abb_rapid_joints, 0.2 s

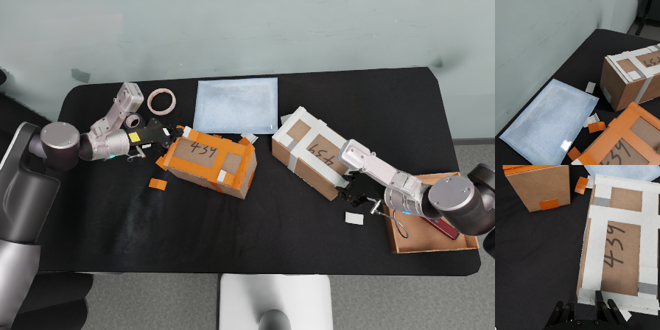R joints 70 66 -76 -110 60 48 23, 443 -164 186, 33 48 -81, 83 -55 1, 23. L joints -61 54 60 -73 -44 26 -51, 574 229 194, 43 -68 -60, -84 -54 0, 0. Camera 288 -4 863, 28 9 -96, 2 -100 -8
T_ROB_R: MoveAbsJ [69.6,66.4,-75.6,-110.2,60.4,48.4,22.8], vmax, fine, tool0;
T_ROB_R: g_MoveTo 23.4;
T_ROB_L: MoveAbsJ [-60.9,54.4,60.0,-73.3,-44.1,25.7,-50.8], vmax, fine, tool0;
T_ROB_L: g_MoveTo 0.0;

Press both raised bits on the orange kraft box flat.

T_ROB_R: MoveAbsJ [66.6,56.6,-71.6,-110.1,65.4,50.5,13.9], vmax, fine, tool0;
T_ROB_R: g_MoveTo 11.7;
T_ROB_L: MoveAbsJ [-64.6,49.6,62.7,-67.0,-40.5,25.4,-54.1], vmax, fine, tool0;
